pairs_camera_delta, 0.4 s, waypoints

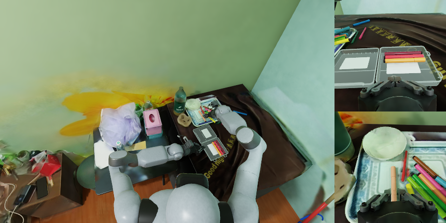R 307 34 1436, -22 9 97, 93 -29 24, 17. L 282 268 1272, 79 5 62, 40 72 -56, 1. Camera 1187, 0 -62 -78

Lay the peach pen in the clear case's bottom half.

R: position x=-6 y=+6 z=+23 rotation rx=+0.3 ry=+0.4 rz=+0.4 grip=+7 | L: position x=-2 y=+4 z=+2 rotation rx=-0.3 ry=-0.3 rz=+0.3 grip=+1
